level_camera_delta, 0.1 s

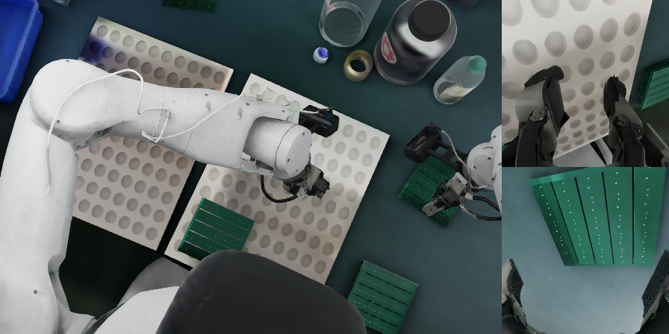R 378 1209 139, -15 98 -12, 72 19 67, 116. L 116 1175 145, 34 93 -18, 81 -38 -44, 36. Camera 1255, 0 99 15, 100 0 0

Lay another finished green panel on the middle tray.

R498505507500490499504 L500500500500500500499
